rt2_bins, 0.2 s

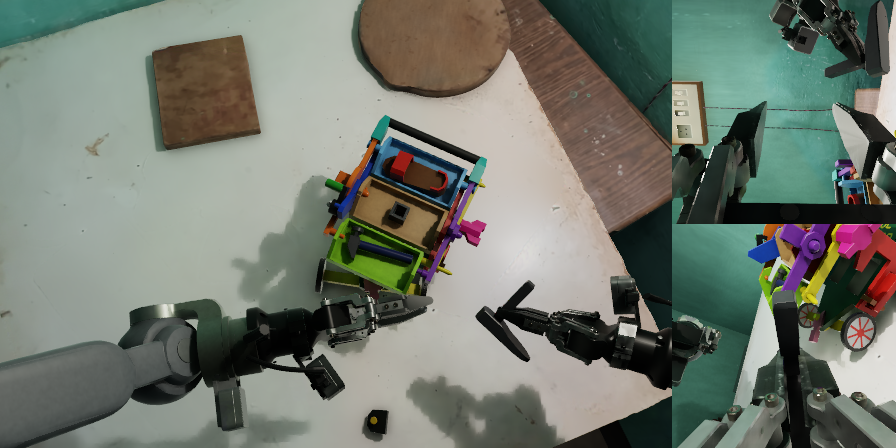R 350 -61 156, 28 92 -27, 46 -37 -81, 12. L 335 55 232, 26 -97 1, 1 -1 -100, 48. Camera 183 140 922, 33 2 -94, 6 -100 0

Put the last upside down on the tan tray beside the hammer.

0 132 138 140 147 149 127 255 128 128 128 128 128 128 117
